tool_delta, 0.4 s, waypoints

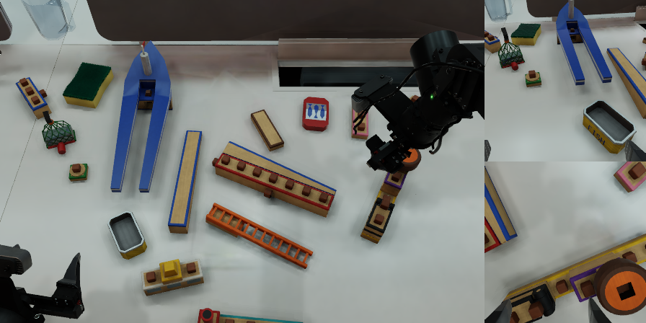R 235 590 423, -16 97 20, 78 0 62, 52. L -279 597 251, 14 28 95, 99 0 -14, 89. Camera 719, 0 82 57, 100 0 0

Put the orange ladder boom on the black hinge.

R555344527511509466499 L500500500
